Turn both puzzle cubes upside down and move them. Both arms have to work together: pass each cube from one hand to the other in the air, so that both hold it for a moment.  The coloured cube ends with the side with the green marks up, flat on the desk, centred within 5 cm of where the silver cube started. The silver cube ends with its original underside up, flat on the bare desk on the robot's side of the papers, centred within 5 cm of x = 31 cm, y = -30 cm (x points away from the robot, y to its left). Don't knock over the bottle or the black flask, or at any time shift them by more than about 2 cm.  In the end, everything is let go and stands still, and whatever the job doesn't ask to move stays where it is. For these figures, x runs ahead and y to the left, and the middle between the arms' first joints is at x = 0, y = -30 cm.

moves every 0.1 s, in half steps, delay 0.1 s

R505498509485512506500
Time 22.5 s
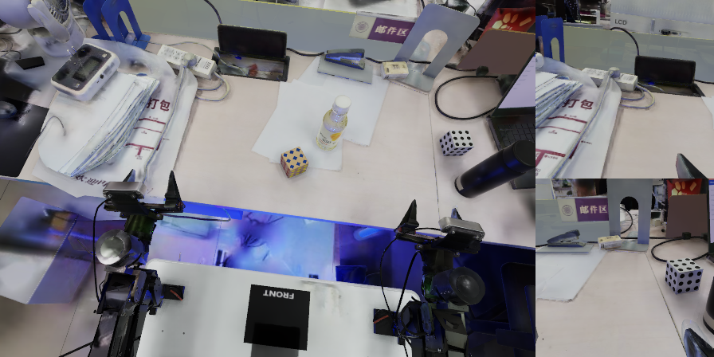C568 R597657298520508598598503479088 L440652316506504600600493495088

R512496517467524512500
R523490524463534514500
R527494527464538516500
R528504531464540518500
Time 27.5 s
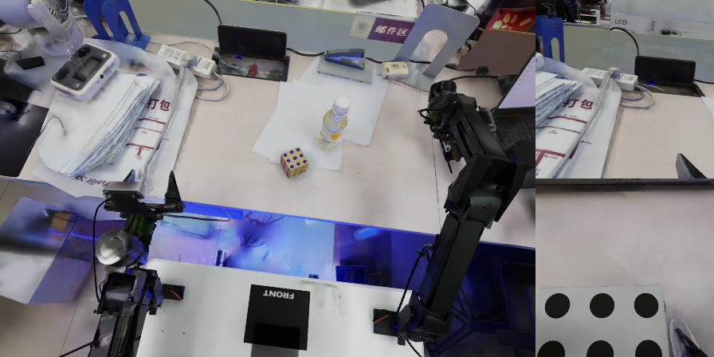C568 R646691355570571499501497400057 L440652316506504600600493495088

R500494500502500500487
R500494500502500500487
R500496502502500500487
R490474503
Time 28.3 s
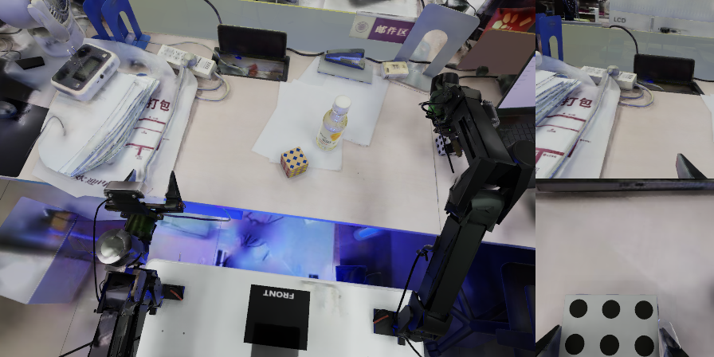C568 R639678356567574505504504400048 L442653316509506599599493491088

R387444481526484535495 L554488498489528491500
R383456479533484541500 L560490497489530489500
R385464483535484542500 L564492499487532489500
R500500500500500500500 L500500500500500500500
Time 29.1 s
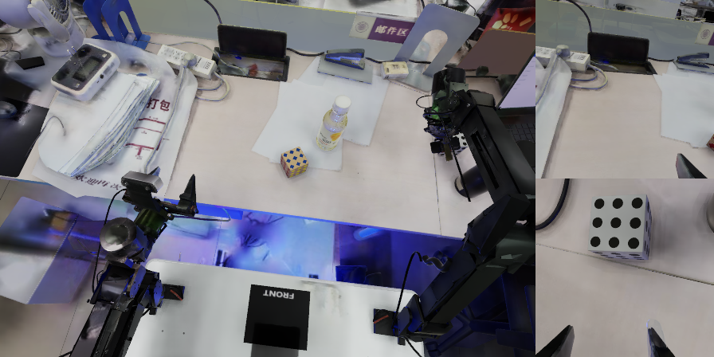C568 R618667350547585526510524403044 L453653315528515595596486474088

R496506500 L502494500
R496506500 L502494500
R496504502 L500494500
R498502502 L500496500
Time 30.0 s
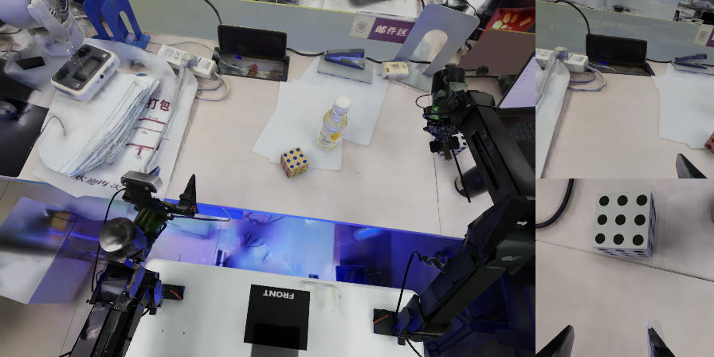C568 R618667352547584526510524403057 L453653315529514595595485473088

R563548503465518474530
R579556501458522469511
R581562503467518476500
R573564504478510484500
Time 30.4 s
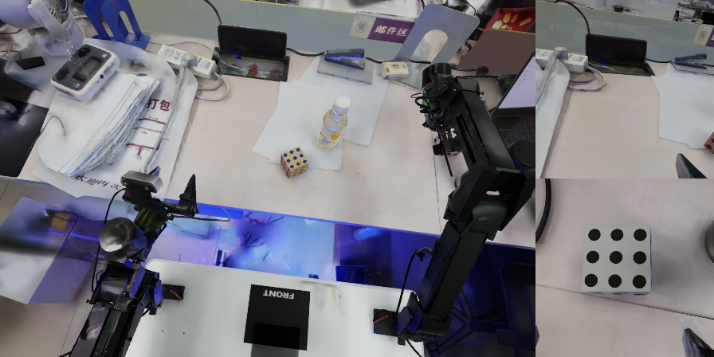C568 R629677355560580506503505400086 L453653315529514595595485473088

R559554505491504493500
R551548504495500494500
R539536504
R528530501
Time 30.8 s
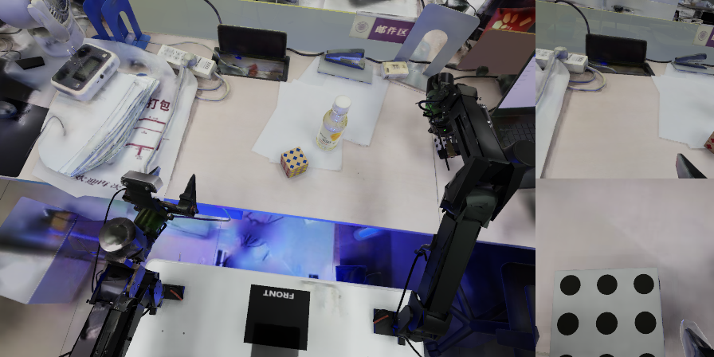C568 R640689356563578499500499400086 L453653315529514595595485473088

R518516498498500496460
R510506497498500498460
R506502495498500498468
R504502496498500498484
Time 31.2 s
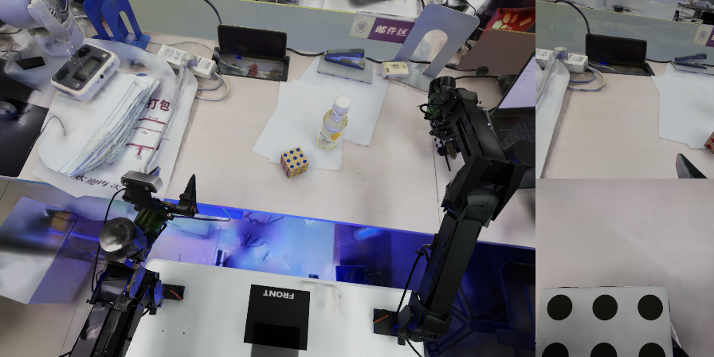C568 R642690356563578499500499400057 L453653315529514595595485473088

R504502496498500498484
R506502495498500498484
R504502496
R502502496
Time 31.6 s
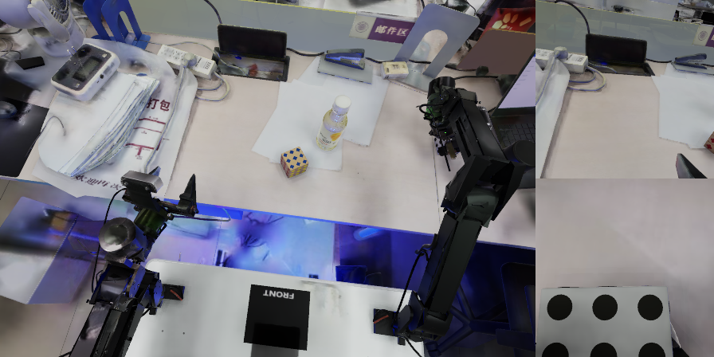C568 R642690356563577499500499400057 L453653315529514595595485473088

hold
R502502496
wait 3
R490480497
R480460498500500502490
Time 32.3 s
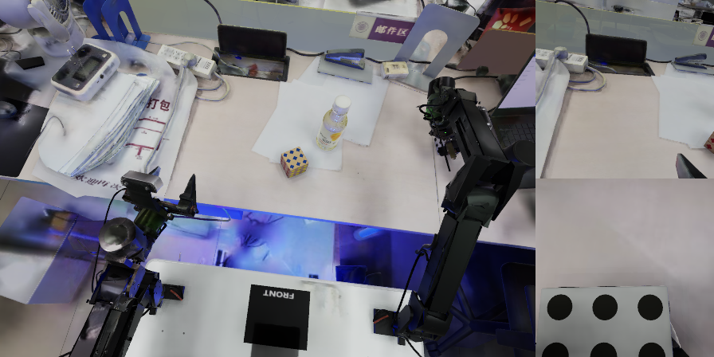C568 R642690355563577499500498400057 L453653315529514595595485473088

R455434497509496509490
R430414500522492516490
R405408497533488526490 L514498500498508498500
R391420494540486534490 L528496501493514495500
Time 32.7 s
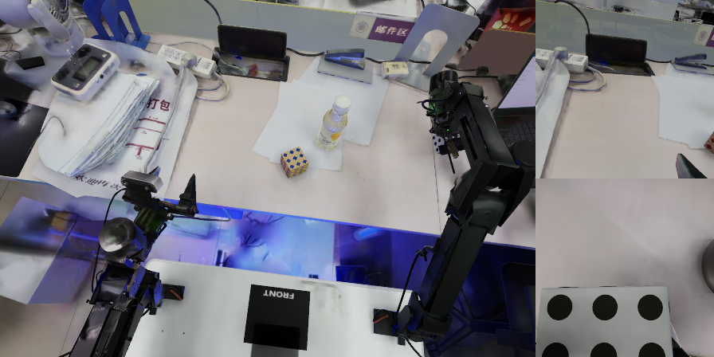C568 R633680353557582504504502400057 L454653315529515594595485473088

R388436493545486537490 L542492499493522493500
R389444495547486539490 L550490498493526491500
R391452496547484539490 L554488498491530489500
R393456498547484539490 L556486498491530489500
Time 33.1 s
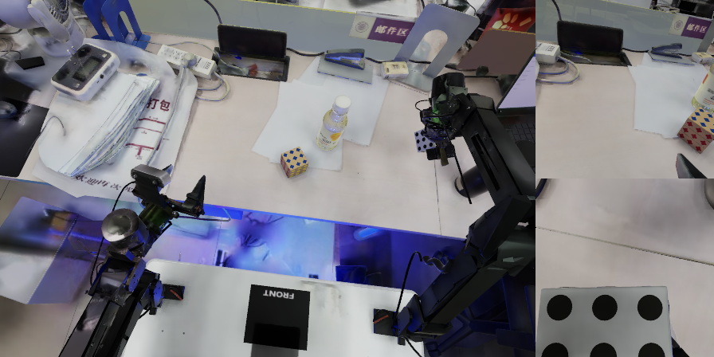C568 R611670347533589530510529405057 L462652315545520587589478460088

R393458498545484541490 L558486497491532489500
R393458498545484543490 L558486497491532489500
R391458496543482545490 L556486496491532489500
R389456495541482546490 L556484496492532487500
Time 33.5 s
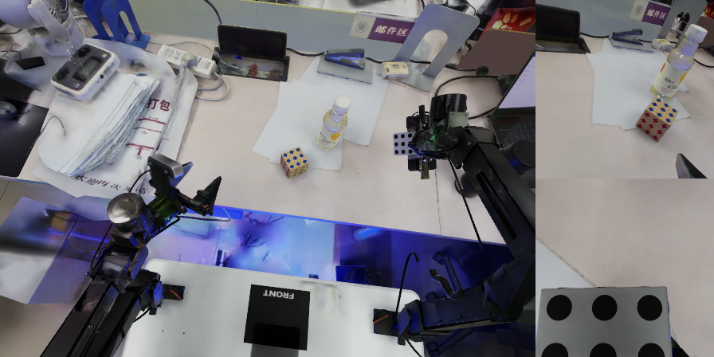C568 R594666342510586550509549413057 L471651315560524576579470447088

R390454492538482548490 L556484494492532487500
R390452491536480548490 L556482494491532489500
R390452487534478550490 L556482494491530489500
R387450483532476551490 L555482492491530489500
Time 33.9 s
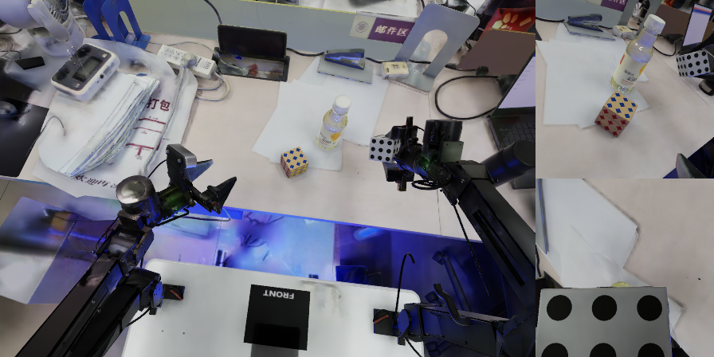C568 R576662337482575564501565424057 L482649315575524561565459436088

R389448483530474551490 L553484492491532489500
R389448481528470553490 L553482492491532489500
R391448476526468553490 L555482492491532489500
R392446472524468552490 L559482491490532487500
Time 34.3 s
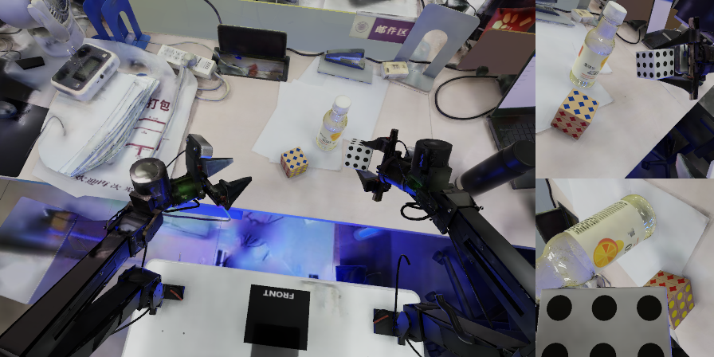C568 R555659330449554567489573432057 L493647314588523541547449428088

R394442470522466552490 L558486493493528489500
R396442468520466552490 L556488494493524491500
R402444467518466550490 L548490496495518493500
R408448466516466549490 L544492499497514494500
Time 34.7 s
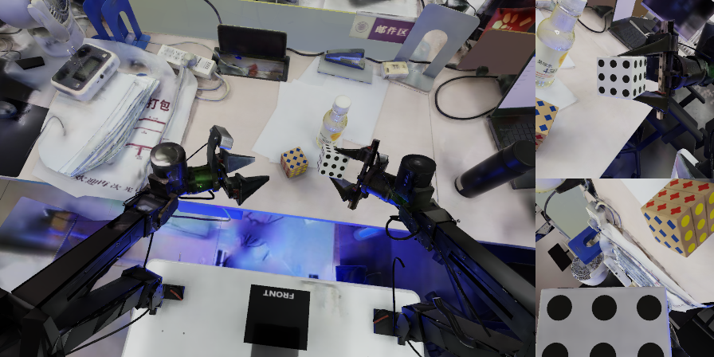C568 R539655324428534560481573435057 L502646314594520527534443425088

R424450470515470541490 L536496502500510496500
R437452473514472535490 L532496500500506496500
R460458484513482523490 L518496500
R479466490510490513490 L508496501
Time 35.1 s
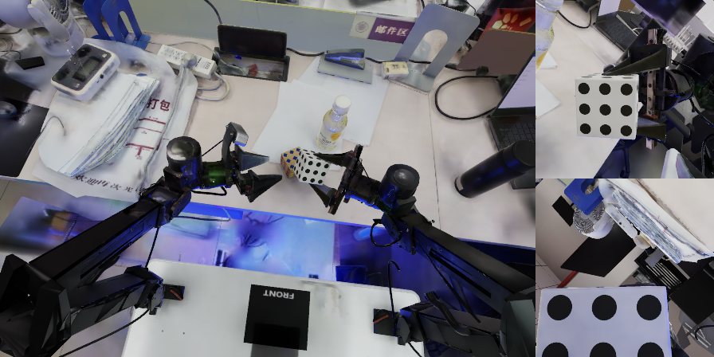C568 R527652320414516549475571434057 L509645314596519521528441424088

R489472495509494507490
R492476497509494505490
R492476497509494505490
R491476495509494505490
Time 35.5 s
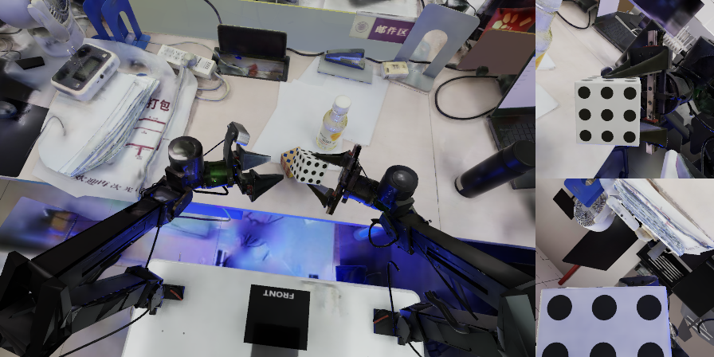C568 R526651319413513548474570434057 L509645314596518521527441424088

R492482497506496503490
R494488499504498504490
R498492500
hold
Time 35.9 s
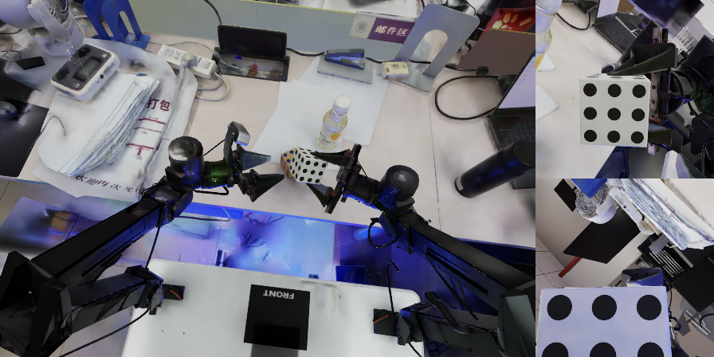C568 R525648319412509547473572436057 L510645314596518521528441424088

hold
hold
L524502501502502500500
L549504502504504500500
L561504505
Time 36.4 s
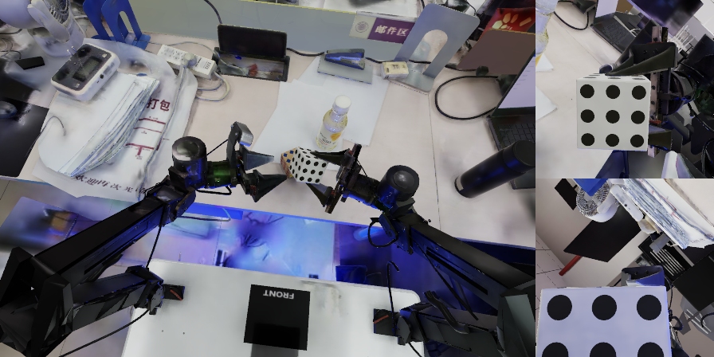C568 R525648319412509547473572436057 L514646314597518519526442423088

L559504509504502500500
L552504512
L546506511
L535504508
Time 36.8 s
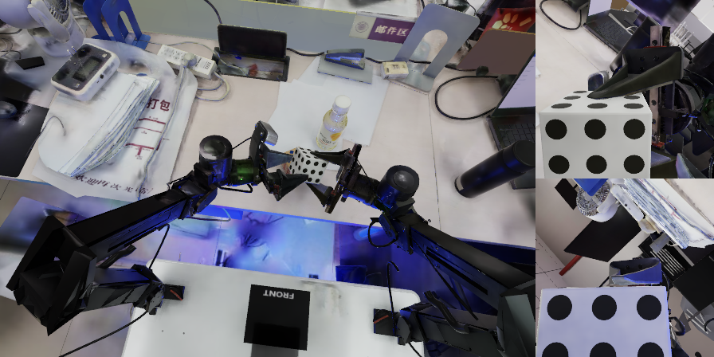C568 R525648319412509547473572436057 L525647316597518518525443422088

L527502507
L515502506500500498460
L506502503500500498460
L502500502500500500468
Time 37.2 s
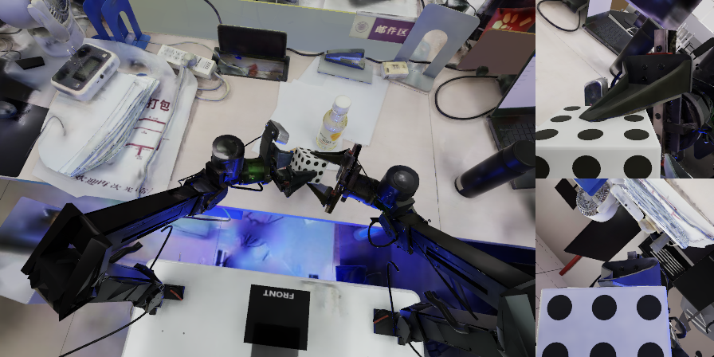C568 R525648319412509547473572436057 L528648317597517519525443422057

L500498498500502500485
L500498498500502500485
L500498498500502500485
hold
hold
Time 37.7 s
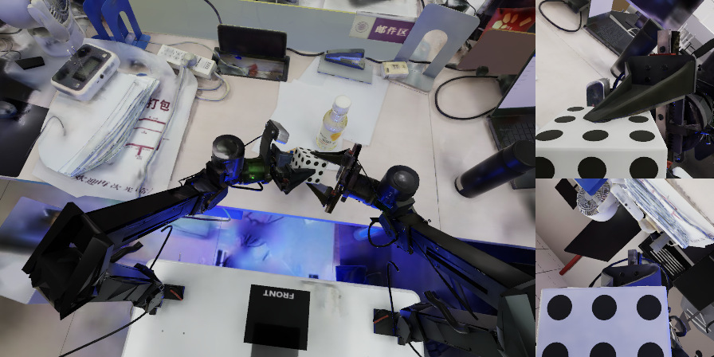C568 R525648319412509547473572436057 L528648317597517519525443422057

hold
hold
R502502500500500498531
R502502500500500498531
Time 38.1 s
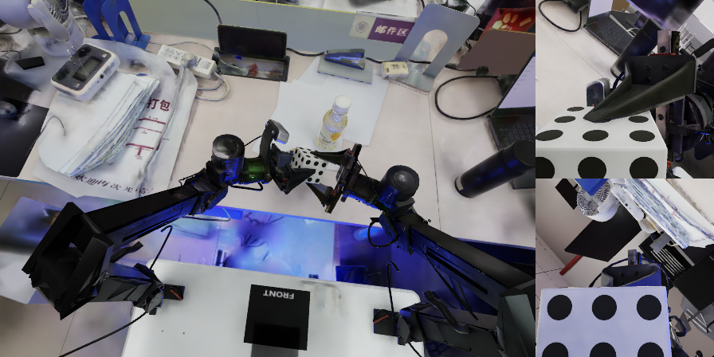C568 R525648319412509547473572436060 L528648317597517518525443422057

R525500489500500498523
R546498481500500500505
R571498474 L480506500498494504490
R587500470 L461512494497492510490
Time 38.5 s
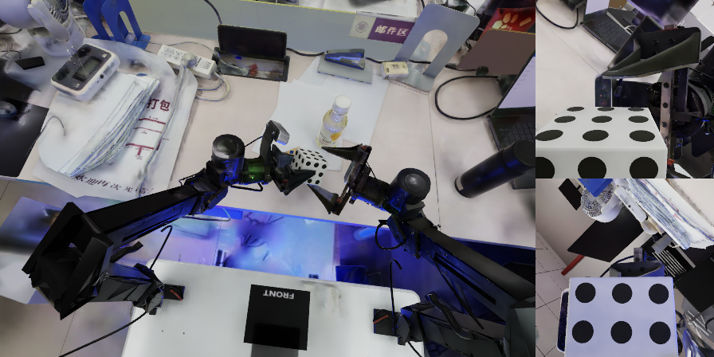C568 R533647317413508548472573437086 L527648316597518517525443422057

R592498475 L469548495489486527490
R590502480498494498500 L490580497482480540490
R581504485496494498500 L508598499477476549490
R571502488496494500500 L516594502477476549490
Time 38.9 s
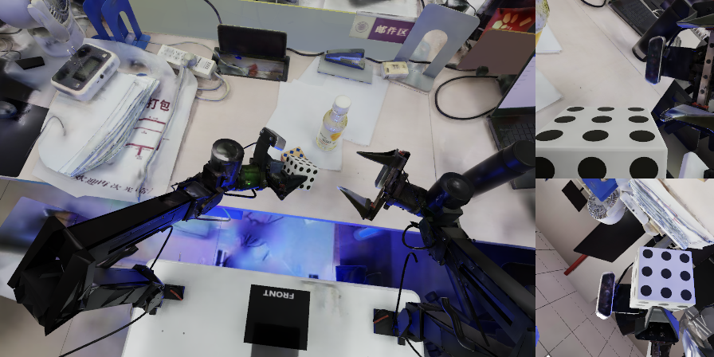C568 R550646314413509549472573437086 L524656315590535524541443429057

R557500489498494500500 L515584504479474549490
R549502492 L508576503479472549490
R525504493 L504562502479470549490
R505504491 L498554500479468549490
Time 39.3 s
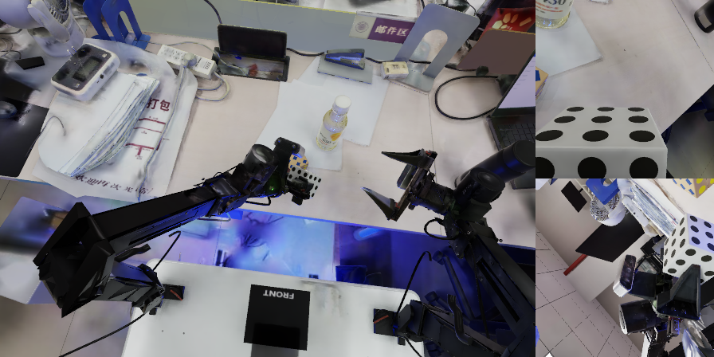C568 R562646314413510548473573437086 L528671315568566530569453445056

R497502492 L492542499479468549490
R500500496 L488536497480468551490
R500500496 L482530498480468551490
R498500496 L477528495482466550490
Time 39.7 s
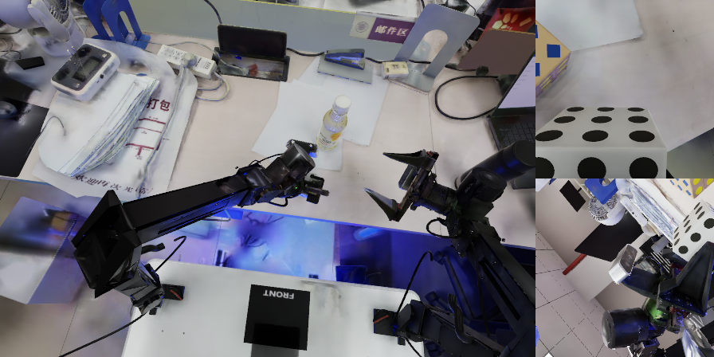C568 R562646313412510547474573437086 L530675315541586531588471463056

R498502496 L473540495482466552490
L473550495482466552490
L471562495487474542490
L473564497492482531490
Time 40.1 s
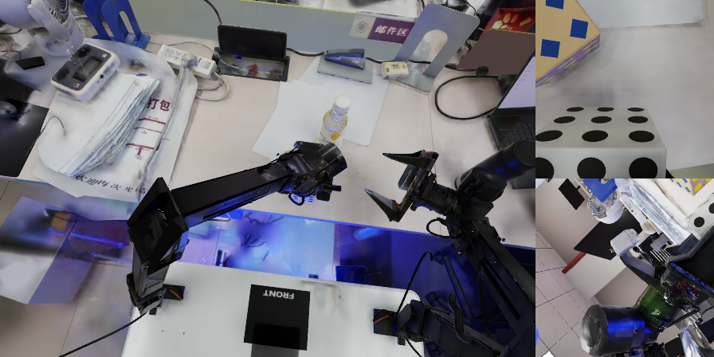C568 R562646313412509547474573436086 L529683315511596525598493481056

L482550500496488519490
L486538504499494512490
L488520503503496508490
L488510503503496506490
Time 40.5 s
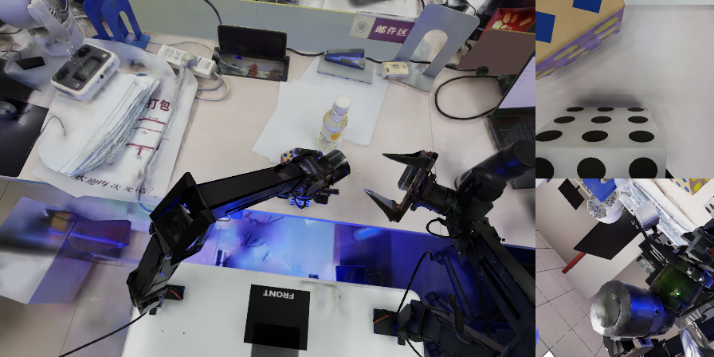C568 R561646313412509547474572436086 L528689315505597523599499485056

L486506502503496506490
L486506500501498506490
L486506502501498506490
L488504501503498506490
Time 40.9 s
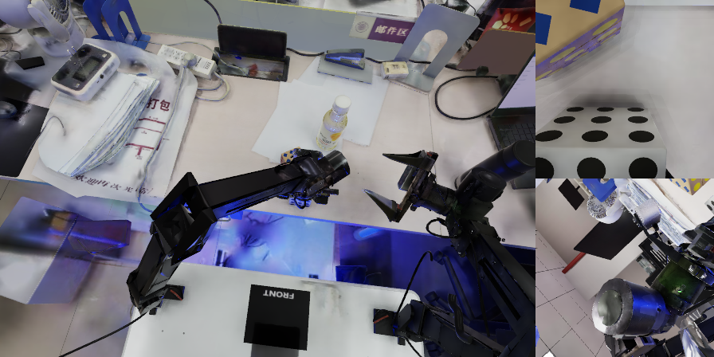C568 R561646313412509547474572436086 L528690315505597523599498485056

L488504499503498506490
L492504499
L496502498
L496502498
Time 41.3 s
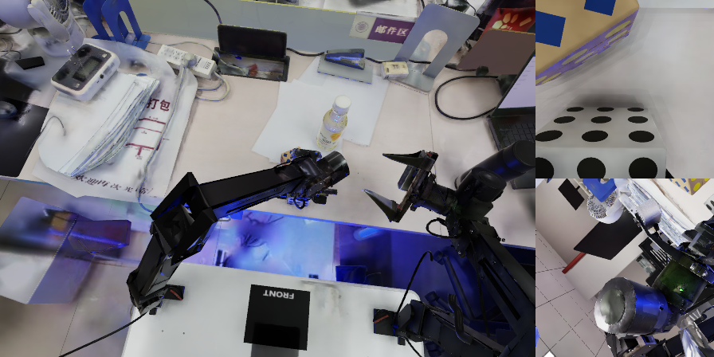C568 R561646313412509546474572436086 L527690316503597525599500486056

L498502498
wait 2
L498500498498500500532
L498498498498500500532
L500474498500498500522
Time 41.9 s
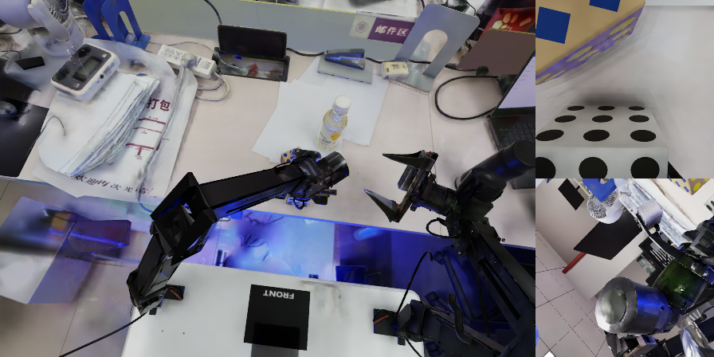C568 R561646313412509546474572436086 L526690315502597525599502486074

L502450498
L505426511512486499500
L507418523520474500500
L506444536526464501500
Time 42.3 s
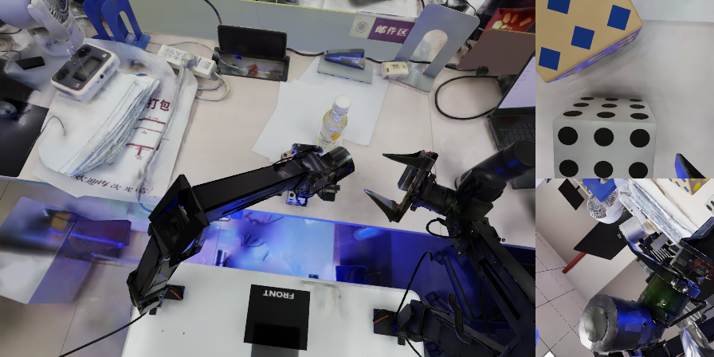C568 R561646313412509546474572436086 L527679317500595530600502494087

L503474544529458503500
L499498546527456505500
L499500546529456503500
L497496543527454505500
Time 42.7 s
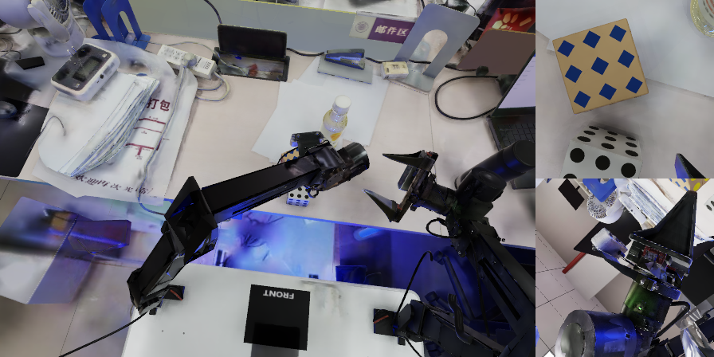C568 R561646313412509546474572436086 L528676325488589545598503521087

L494494537525452507500
L492496519517470504500
L491496507508486503500
L498496502
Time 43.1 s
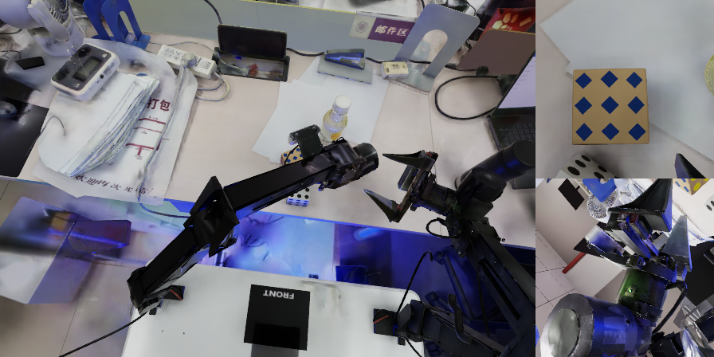C568 R561646313412509546474572436086 L527676330476583550591502541087

L500496504
hold
hold
hold
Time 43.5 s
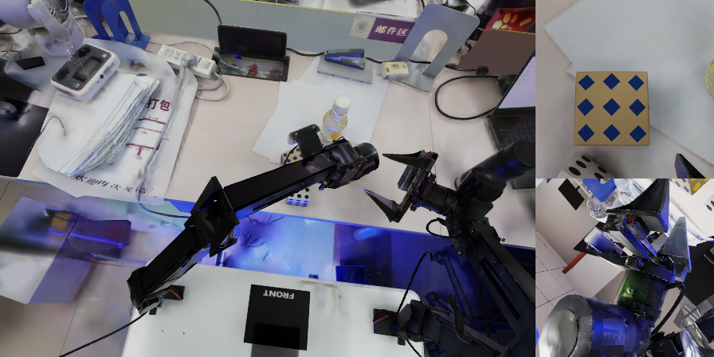C568 R561646313412509546474572436086 L527675330475583550591502541087

hold
hold
L496526517
L494552533502500500500
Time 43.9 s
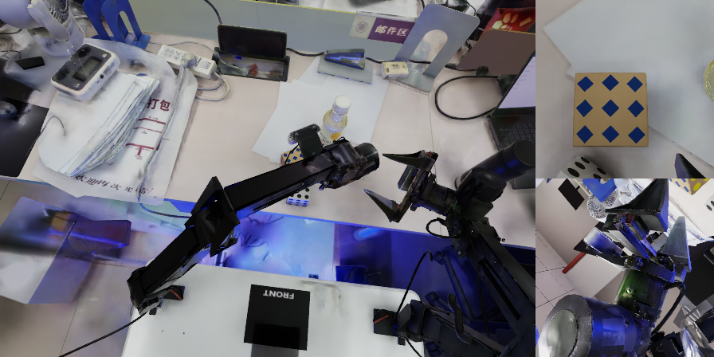C568 R561646313412509546474572436086 L527676330475582551591502541087

L491562541
L489558542
L492542533
L497532525
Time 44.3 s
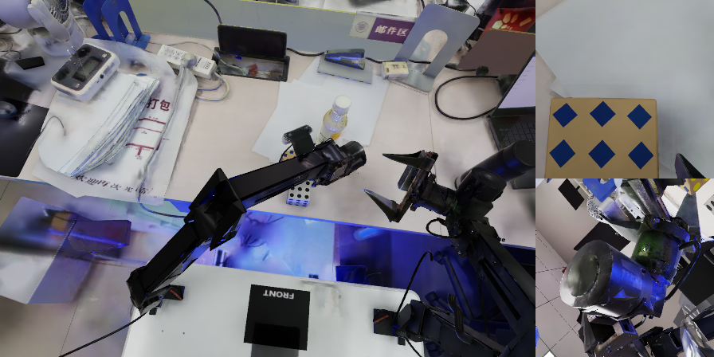C568 R561646313412509546474572436086 L524686337474582551591502542087

L500516514
L499508506
hold
hold
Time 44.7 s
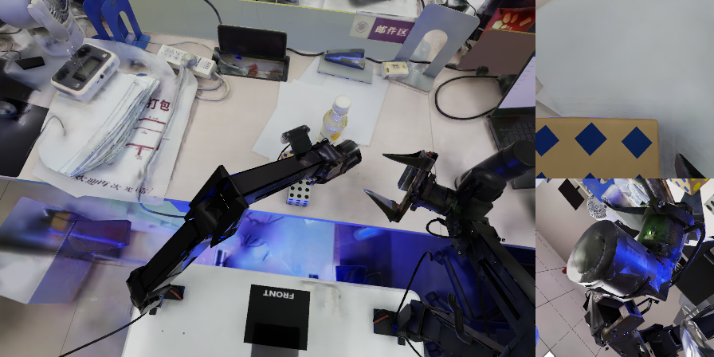C568 R561646313412509546474572436086 L524690339475582551591502542087

hold
hold
L500500502500500500460
L500498502500500500460
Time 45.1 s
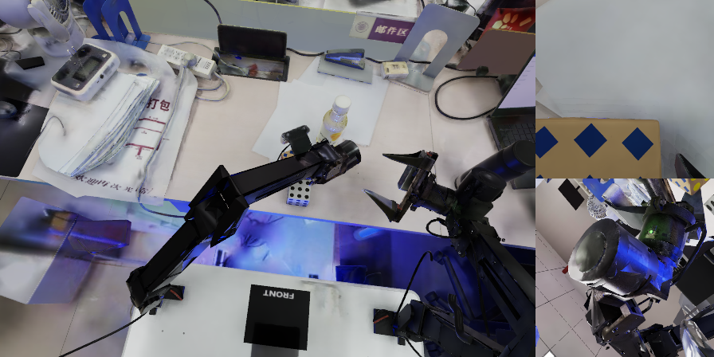C568 R561646313412509546474572436086 L524690339475582551591502542072

L502498500500500500469
L502500500500500500485
L500500500500500500485
L500500500500500500485
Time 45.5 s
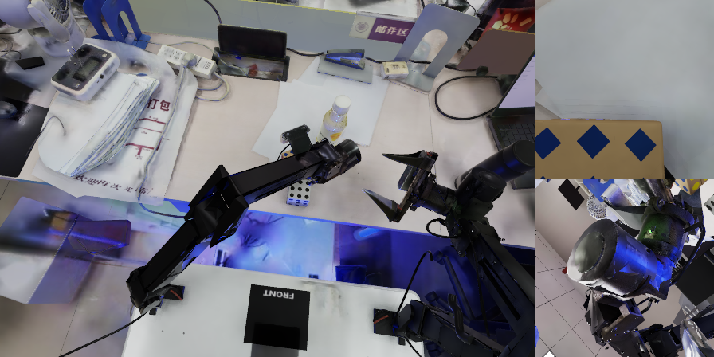C568 R561646313412509546474572436086 L524690339475582551591502542057

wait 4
L502474498502502498490
L504450496
L507420491506514485490
L513402486511526475490
R492500499500504500500 L519418490514536464490
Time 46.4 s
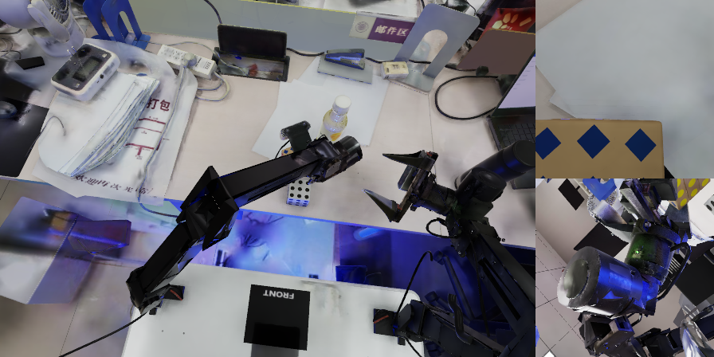C568 R561646313412509546474572436086 L523681338481582554593498537057

R484500500498510500500 L523444493516542460490
R476500503500514498500 L524466495516544460490
R472498505500518496500 L524470499517544458490
R468500504498520496500 L524468499519544456490
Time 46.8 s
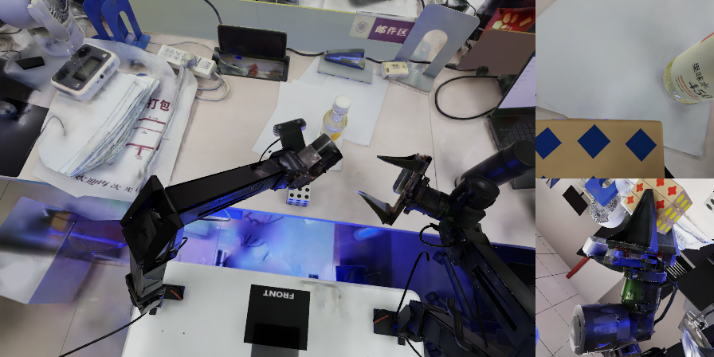C568 R557647312415511551471572437086 L524672334517578561596472509057

R466500504496520498500 L526466495521544455490
R466502506496518500500 L527460491525544455490
R468500506498518500500 L527454487527544455490
R470498503498514502500 L526444483529542454490
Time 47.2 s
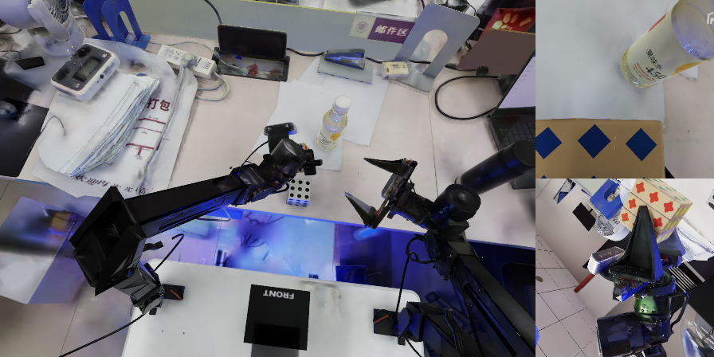C568 R549647311420513559465570437086 L525670332550563559585450482057

R474498503498510502500 L524438479531542454490
R476498503498504504500 L519432474535540456490
R478496503501500506500 L516430468537540455490
R482494500501492510500 L516422464539538455490
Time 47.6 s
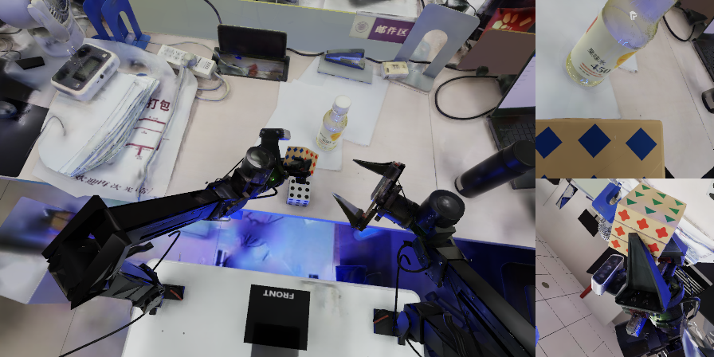C568 R545648311421513560463568437086 L526664328572543555567439459057

R486492500501486512500 L513418458541538455490
R489490495502480514500 L509416459541532457490
R495490494504478514500 L507418457540530459490
R498488498505486507500 L507440471527520473490
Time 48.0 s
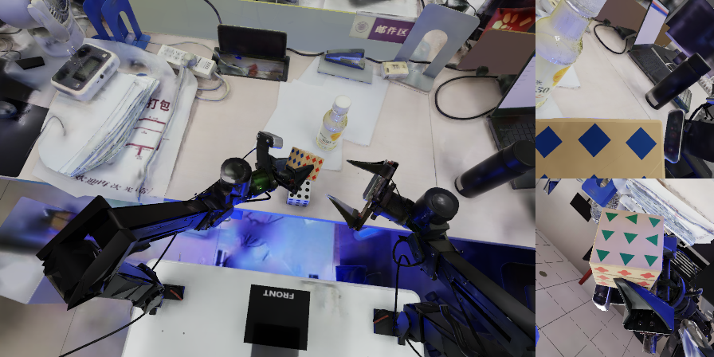C568 R542648310414506550465564431086 L528653320590510543539437433057

R498488500504494504500 L504464483514512484490
R500490502 L501480494507504493490
R500494502 L501486494506504495490
R500496502 L501488494506504495490
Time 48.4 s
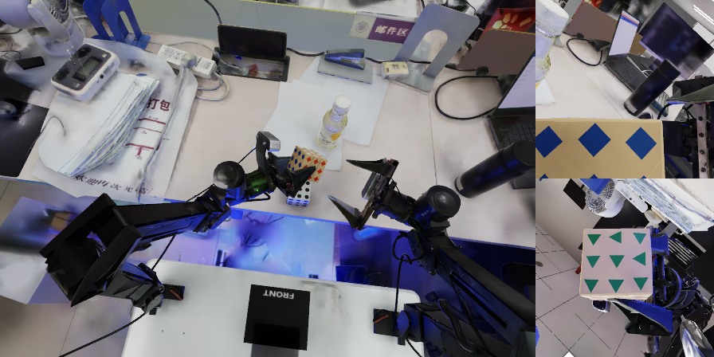C568 R542647310412505547466564431086 L528650319591504540534438429057

R500494504 L501488494506504495490
R500496502 L502488496506502495490
L502494498
hold
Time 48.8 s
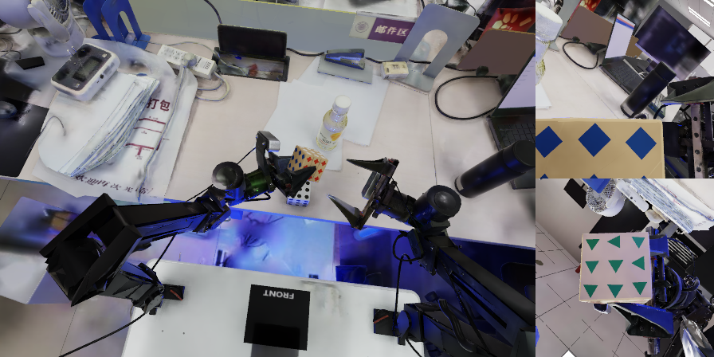C568 R542647310412504548466564432086 L528648319592501540532439427057

hold
hold
hold
R478504515502500498500
R457510527504500498500
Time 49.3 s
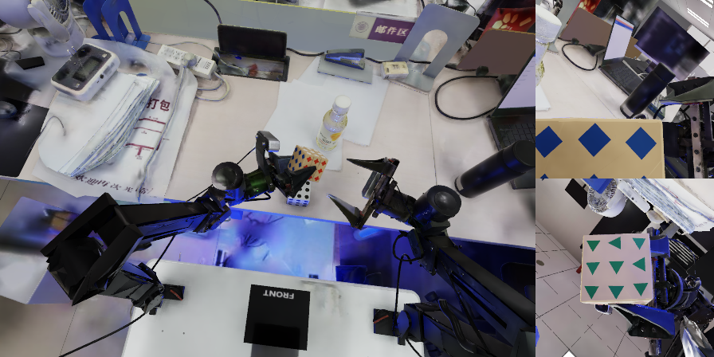C568 R540647311412504548466565432086 L528648319592501540532439427057

R446510536506502497500
R444506537506502497500
R450500534506502497500
R457502529
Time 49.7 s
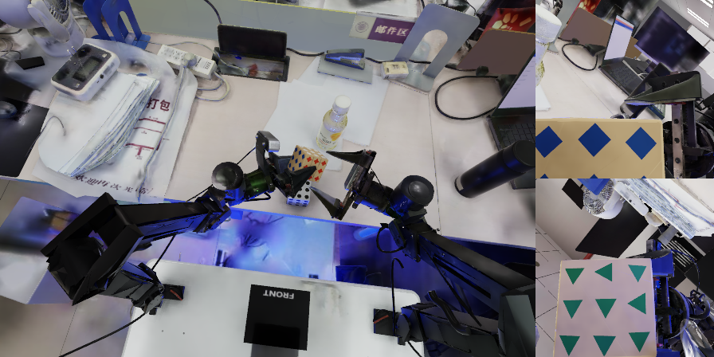C568 R529649317412505547467566432086 L528648319592501540532439427057

R468502522
R476502517
R487498510502502500460
R494498505502502500460
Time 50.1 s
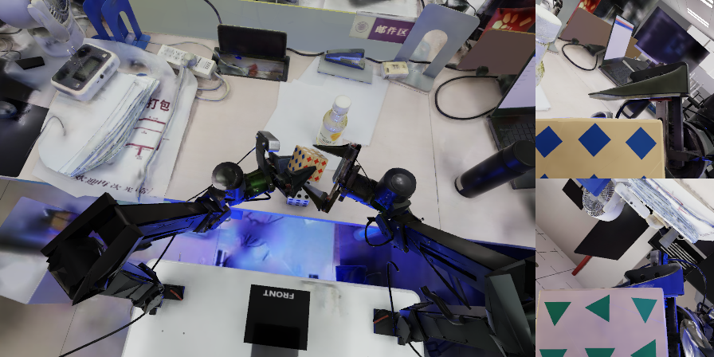C568 R524649321413505548467567433073 L528648319592501540532439427057

R500498502502500500468
R500500500502498500484
R498500500502498500484
R498500500502498500484
